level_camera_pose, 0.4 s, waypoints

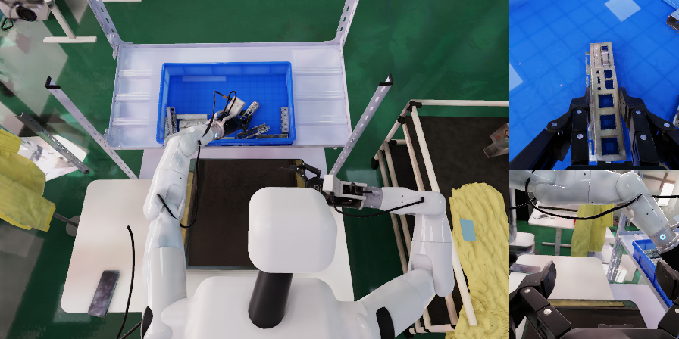R 68 866 346, -98 9 16, 15 -16 98, 94. L -28 1076 741, 45 58 68, 79 10 -61, 27. Camera 1414, 0 91 42, 100 0 0
R517717337402509516515484598094 L493769435545558568579510439027

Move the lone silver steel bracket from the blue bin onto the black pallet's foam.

L491760432545558568579509440000
